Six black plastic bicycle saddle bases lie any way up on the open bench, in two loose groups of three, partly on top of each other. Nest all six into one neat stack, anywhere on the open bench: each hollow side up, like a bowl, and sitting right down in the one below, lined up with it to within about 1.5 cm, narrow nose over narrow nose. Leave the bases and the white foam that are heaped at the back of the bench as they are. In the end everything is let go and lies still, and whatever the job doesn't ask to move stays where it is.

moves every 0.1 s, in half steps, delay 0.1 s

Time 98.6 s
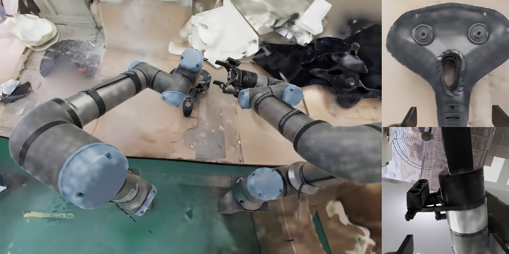C563 R524647390404472508487518402088 L502691403499594535600504494088

L503456484
L501464488
L501470490
L502478494
L502484496
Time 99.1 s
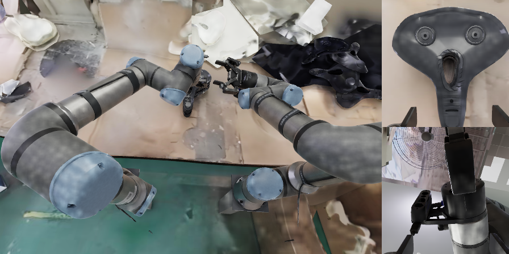C563 R524647390404472508487518402088 L502686401499594535600504494088

L502488498
L502492498
L500494498
L500496500
hold
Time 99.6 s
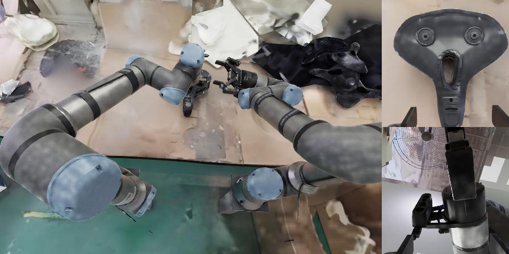C563 R524647390404472508487518402088 L502684400499594535600504494088

hold
hold
hold
hold
hold
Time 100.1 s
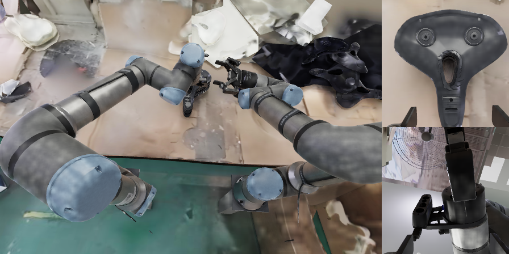C563 R524647390404472508487518402088 L502684400499593535600504494088

hold
hold
hold
hold
hold
